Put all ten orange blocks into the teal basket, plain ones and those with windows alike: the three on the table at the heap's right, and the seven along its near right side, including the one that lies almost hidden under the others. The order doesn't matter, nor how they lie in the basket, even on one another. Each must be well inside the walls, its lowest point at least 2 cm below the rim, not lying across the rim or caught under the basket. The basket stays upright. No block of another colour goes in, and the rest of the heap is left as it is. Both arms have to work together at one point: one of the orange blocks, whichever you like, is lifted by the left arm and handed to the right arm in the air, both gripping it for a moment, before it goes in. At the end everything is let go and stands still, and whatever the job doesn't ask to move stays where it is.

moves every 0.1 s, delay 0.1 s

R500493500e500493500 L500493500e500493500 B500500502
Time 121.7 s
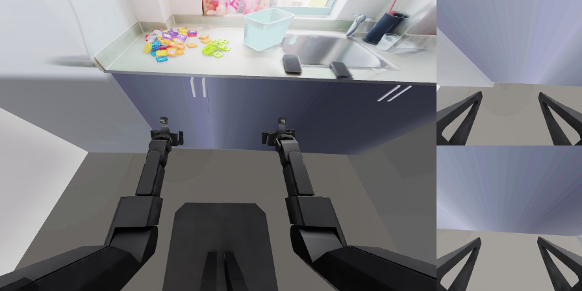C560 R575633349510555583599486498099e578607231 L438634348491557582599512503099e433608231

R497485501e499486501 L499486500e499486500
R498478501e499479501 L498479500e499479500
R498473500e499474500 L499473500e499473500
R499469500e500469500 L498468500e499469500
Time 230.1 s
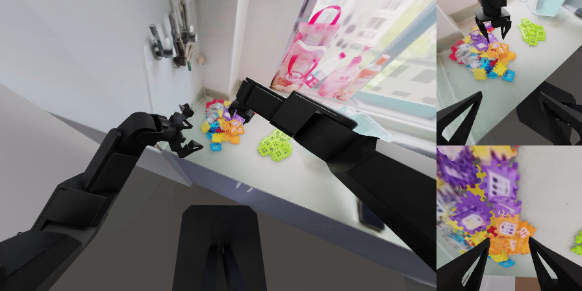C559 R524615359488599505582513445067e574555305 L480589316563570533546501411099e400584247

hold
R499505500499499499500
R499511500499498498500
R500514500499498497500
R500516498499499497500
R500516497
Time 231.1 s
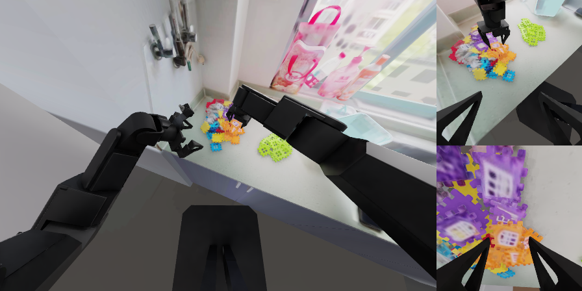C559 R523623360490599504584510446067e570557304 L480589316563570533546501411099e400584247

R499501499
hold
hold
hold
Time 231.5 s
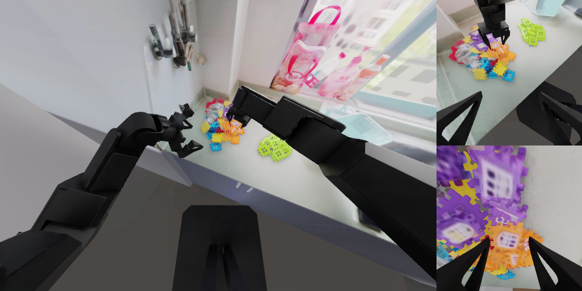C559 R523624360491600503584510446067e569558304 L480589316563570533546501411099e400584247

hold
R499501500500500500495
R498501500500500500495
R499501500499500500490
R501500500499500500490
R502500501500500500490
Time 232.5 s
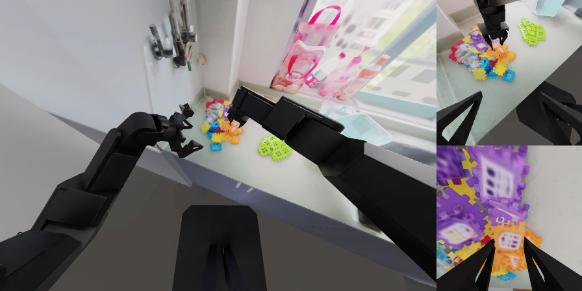C559 R523624360491600503584510446047e569558304 L480589316563570533546501411099e400584247

R501499501500500500495
R502495502500500500495
R504491503500500500505
R505483505
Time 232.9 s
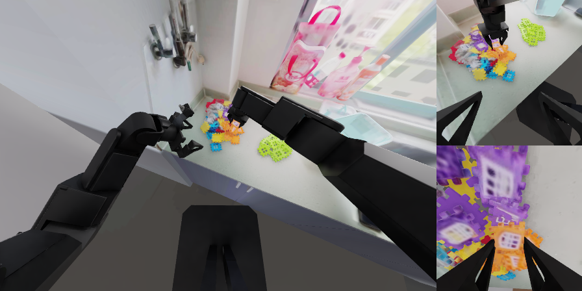C559 R523624359490599502584510446047e569557304 L480589316563570533546501411099e400584247

R506477506
R513462508503499499500
R518452508504498499500
R540455502507492498500
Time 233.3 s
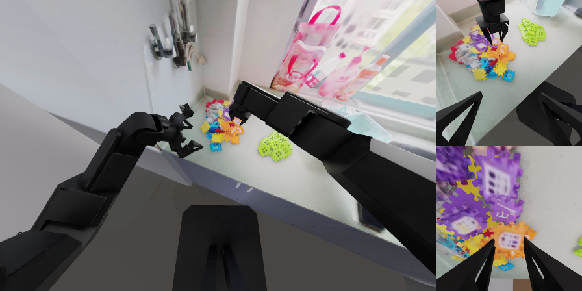C559 R526615360490599501584509446047e576553305 L480589316563570533546501411099e400584247

R559464494509488497500
R575474486508488496500
R574476484508488496500
R568475483508486497500
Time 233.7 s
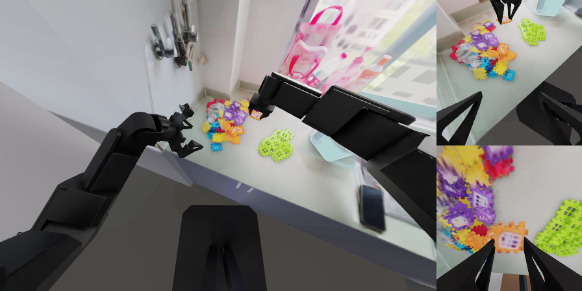C559 R552604356493599510591511460047e600544298 L480589316563570533546501411099e400584247

R567476482508486497500
R571479482508488496500
R572480482508489496500
R572483481507489497500
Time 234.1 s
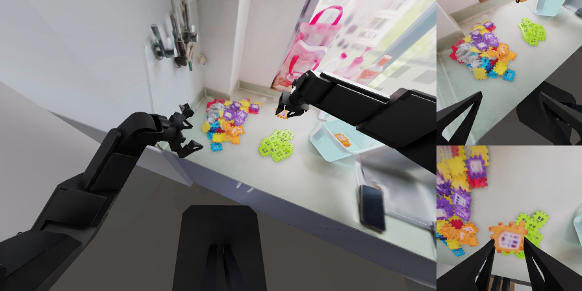C559 R578596351494598519597510480047e622536281 L480589316563570533546501411099e401584247

R572485480506489497500
R574487480506491497500e536483444
R574488481507491497500e530483446
R577493481507492497500
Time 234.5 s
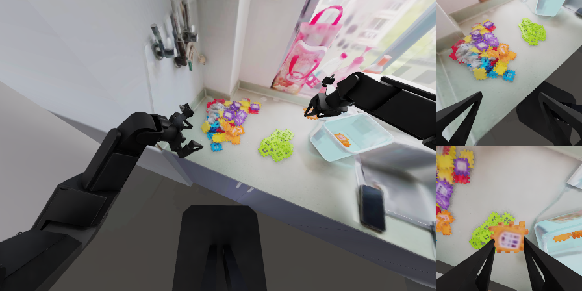C559 R601591345492596527600509499047e636529264 L480589316563570533546501411099e401584247

R584493482506494496500
R586497483506494496500
R585502483506493496500
R562532486505494496500
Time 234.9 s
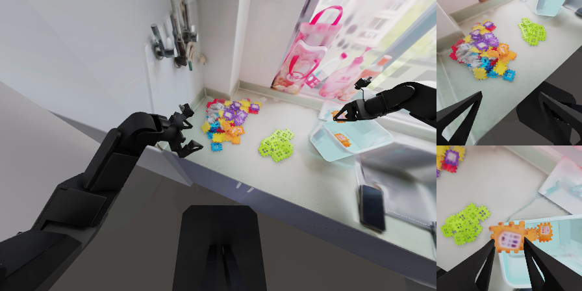C559 R627589339488593536598505520047e642522249 L480589316563570533546501411099e401584247

R541556491505496495500
R515565490499497498500
R500561493496500500500e492531514
R499539499e493524509
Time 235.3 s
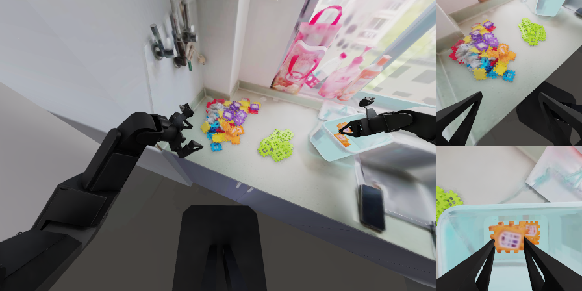C559 R641607336490591541596499527047e642525249 L480589316563570533546501411099e401584247

R501525499
R505508501501501499519
R504501501500501499519
R501501500500501500513
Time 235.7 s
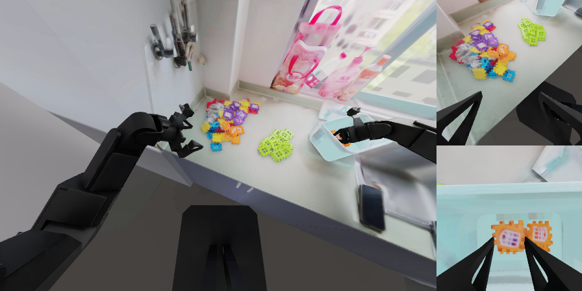C559 R641616336490591540597499526058e640531252 L480589316563570533546501411099e401584247

hold
hold
hold
R500489500
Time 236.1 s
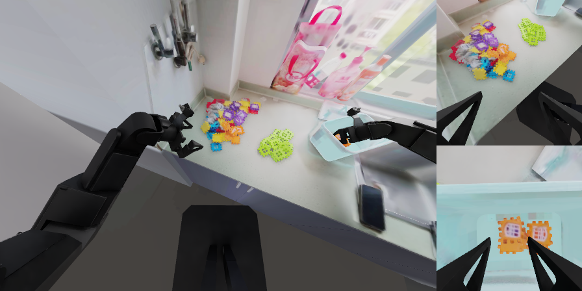C559 R641616336490591540597499526065e640531251 L480589316563570533546501411099e401584247

R499478500
R499454502500498500500
R500434502501497499500
R489424510502493498512
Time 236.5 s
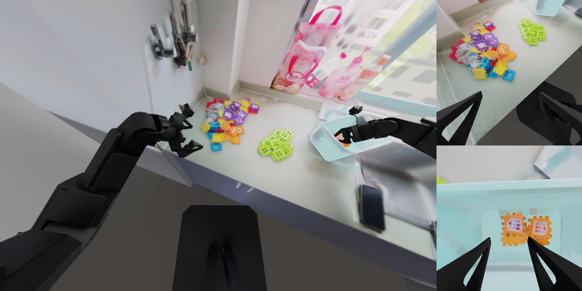C559 R641610334490593535597501526065e641529250 L480589316563570533546501411099e401584247

R472429510500487498512
R444458512499485499507
R429482513499486499500
R416497512497485500500
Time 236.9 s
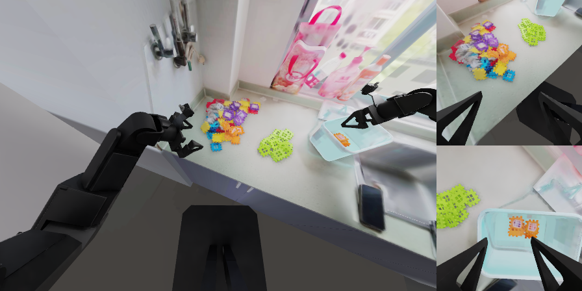C559 R632591336490595530593498536076e642523248 L480589316563570533546501411099e401584247

R411499513497484500500e487526529
R416499511497485499500e484526531
R418497512499486500500
R422501508497486499500
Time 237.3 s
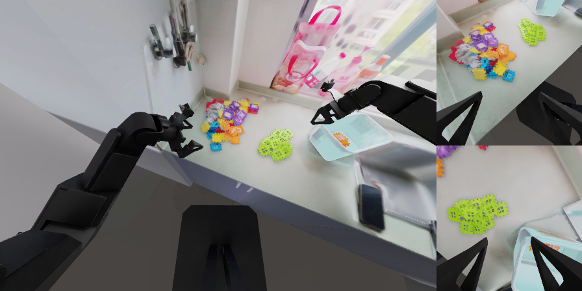C559 R601592341487597522586500551076e637532260 L480589316563570533546501411099e401584247

R421500507497486499500
R422498510498486498500
R422499509497486499500
R424501509497486498500
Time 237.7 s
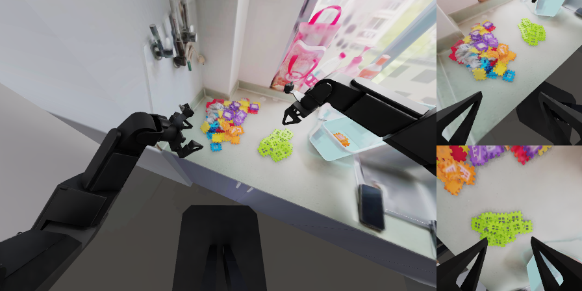C559 R569596344486598511575503566076e624540277 L480589316563570533546501411099e401584247

R427501510497487498500e457496548
R431503511496489497500e453490548
R435502513496489496500
R434506512496490497500
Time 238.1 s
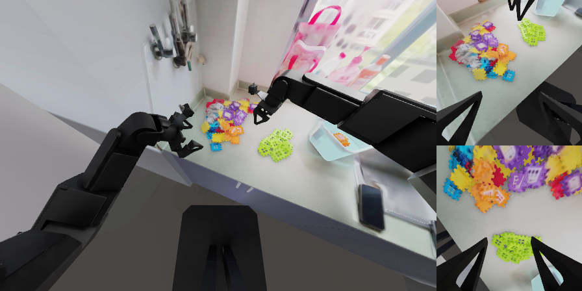C559 R543598347486599504564506576076e609542293 L480589316563570533546501411099e401584247

R435510510496490497500
R456517508497493497500e455488527
R475522509499497497500e468487518
R500520508501500495500
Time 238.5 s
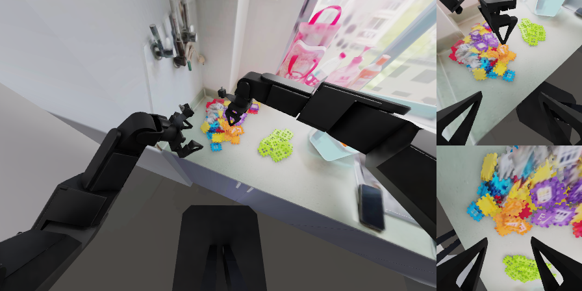C559 R517605349487599497553510584076e588543305 L480589316563570533546501411099e400584247

R505517506501502497500
R502514501
R500515499e493493504
R500512497e495493504
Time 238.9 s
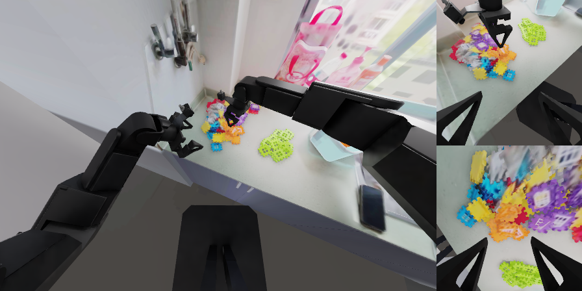C559 R517611351487599498555508583076e585542307 L480589316563570533546501411099e400584247

R504504499499498497500
R502494506
R501493506
R500492505
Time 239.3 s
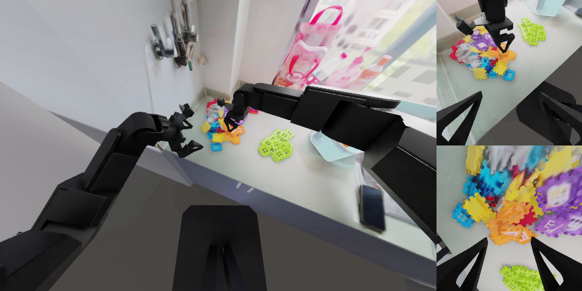C559 R519614349490599496554509583076e584542307 L480589316563570533546501411099e400584247

R500492505
R500494504
R499497501
hold
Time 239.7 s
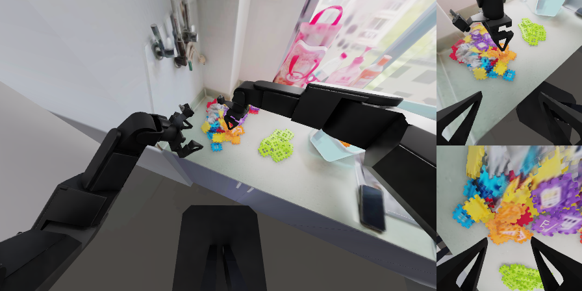C559 R519613351490599497554508584076e584541307 L480589316563570533546501411099e400584247

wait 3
R501503499503501500500
R501506497506501500500
R500512492506499500500
R502517490504498500500
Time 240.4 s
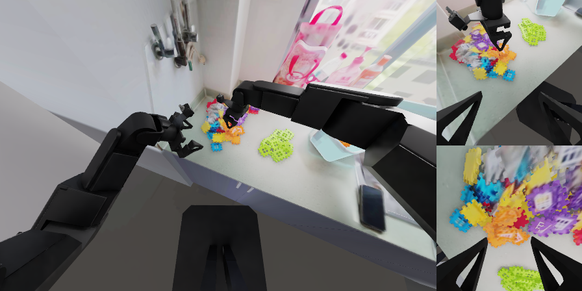C559 R516612353489599506555501584076e584541307 L480589316563570533546501411099e400584247

R507524489
R508526490
R508523494
R507521497
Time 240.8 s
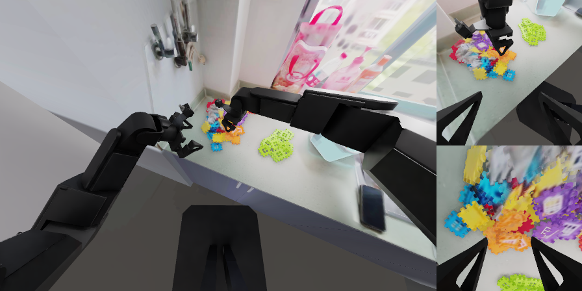C559 R516617351489599508554500584076e584544307 L480589316563570533546501411099e400584247

R506519497
R503517495
R501513494
R501511493
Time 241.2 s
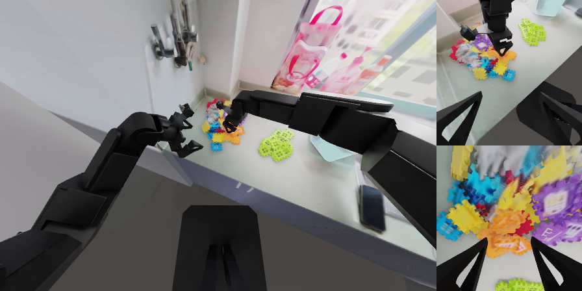C559 R517620352489599508555500584076e583545306 L480589316563570533546501411099e400584247

R502510494
R502510494
R502510494
R502510494
R501508495
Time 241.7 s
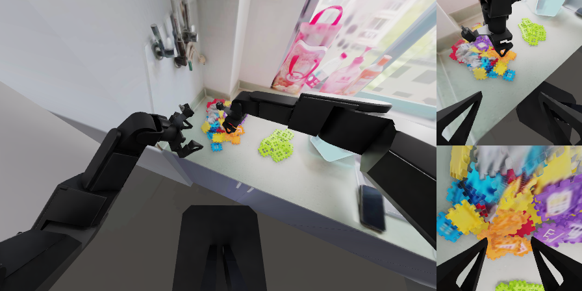C559 R517622351490599507555500584076e583545306 L480589316563570533546501411099e400584247

R501503498
hold
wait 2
R500500499500500500495
R500501499500501500495
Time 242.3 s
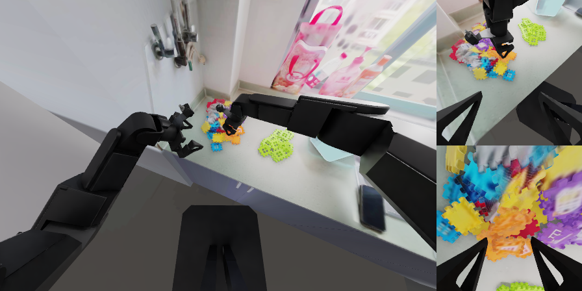C559 R518623351490599506555500584074e583546306 L480589316563570533546501411099e400584247

R500501498500500500490
R500501498500500500490
R500501498500500500490
R500500498500500500490
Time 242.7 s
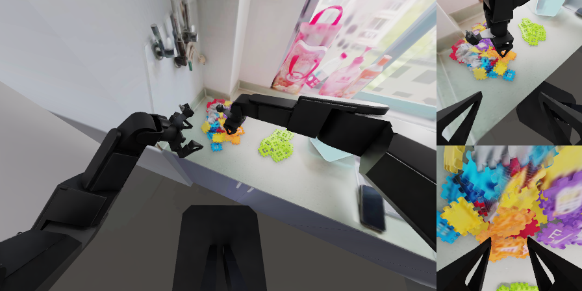C559 R518623351490599507555500583059e583546306 L480589316563570533546501411099e400584247

R499500498500499500490
R500501498500499500490
R500501498499500500490
R500501498499500500490
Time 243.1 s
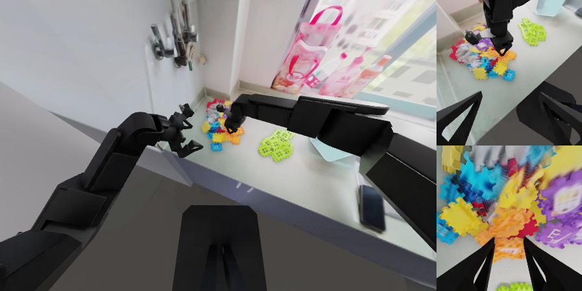C559 R518623351490599507555499583049e583546306 L480589316563570533546501411099e400584247

R500500498500500500495
R500500498500500500495
R500501498499500500495
R499500498499499500505
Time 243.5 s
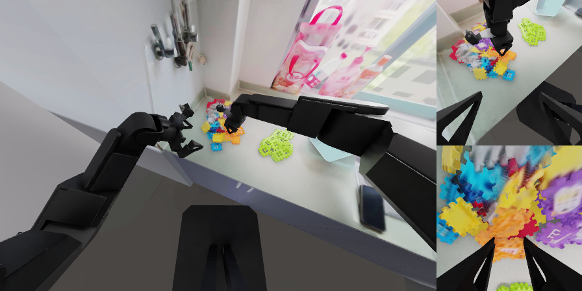C559 R518623351490599507555499583049e583546306 L480589316563570533546501411099e400584247

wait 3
R500499499
R501497499
R501495500
R501493500
R500493500
R500494502
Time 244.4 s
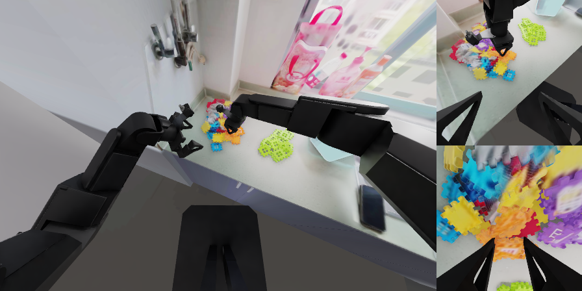C559 R517623350491599506555500584049e583546306 L480589316563570533546501411099e400584247

R501494503
R502494504
R502494504
R502494504
R502494504
R502496503
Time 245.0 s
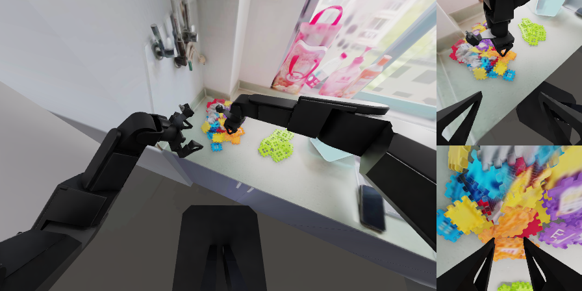C559 R517623349490599506554501584049e583546306 L480589316563570533546501411099e400584247

R502497502
R501497502
R500498502
R500498502
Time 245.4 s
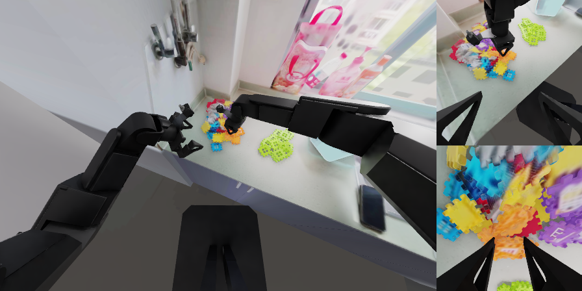C559 R518623349490599506554500584049e583546306 L480589316563570533546501411099e400584247

R500498502
R500498501
hold
R501491503
R503484505
R504475507
R503469507
R509465505502501502500
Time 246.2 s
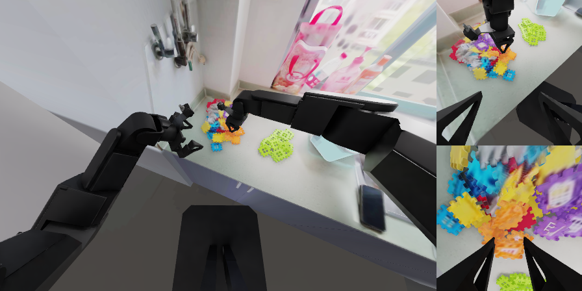C559 R520617350492600505555501584049e587543306 L480589316563570533546501411099e400584247

R515462503503502502500
R535469501503505502500
R547477499504506503500
R555484496503508503500
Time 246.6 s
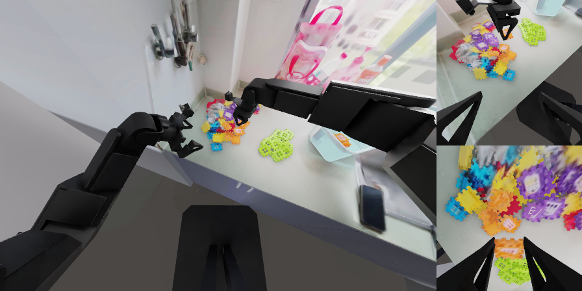C559 R529606351490599508558500581049e596538303 L480589316563570533546501411099e401584247

R554486495503508502500
R550486494503507503500
R549486494503507503500
R553486494503508503500
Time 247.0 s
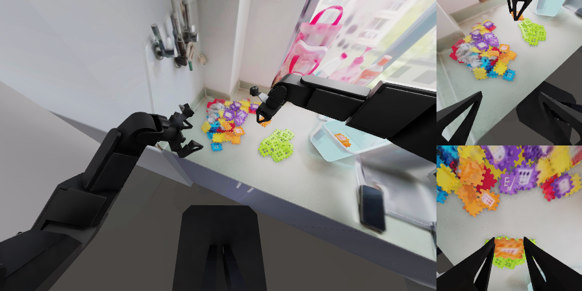C559 R555600350489598514569497573049e615532290 L480589316563570533546501411099e401584247

R553489493503507503500
R554491493503507502500
R554493492502508502500
R553493492502508502500
